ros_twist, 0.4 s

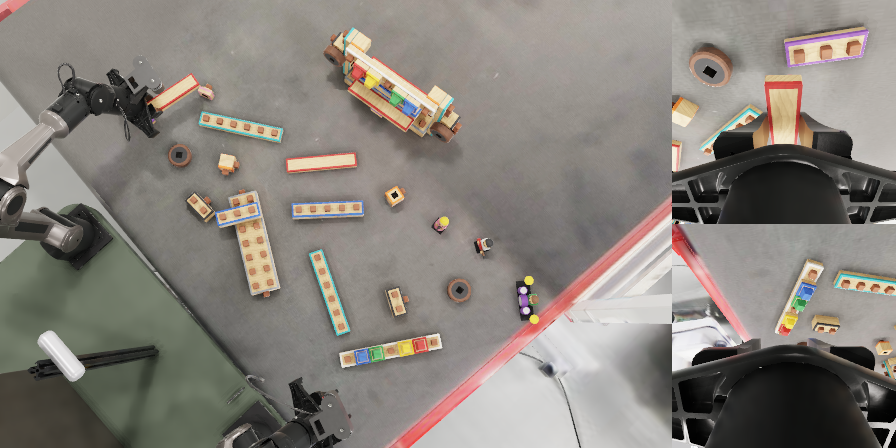R 197 -348 213, 55 -12 -83, 23 97 1, 44. L 318 379 101, 36 -4 -93, 14 99 1, 31. Camera 304 -226 1498, 10 10 -99, 74 -68 0

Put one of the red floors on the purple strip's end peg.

right_twist: {linear: {x: 0.000, y: 0.000, z: 0.000}, angular: {x: 0.00, y: 0.00, z: 0.00}}
right_gripper: {position: 0.045}
left_twist: {linear: {x: -0.086, y: 0.029, z: -0.033}, angular: {x: 0.00, y: 0.00, z: 0.16}}
left_gripper: {position: 0.017}
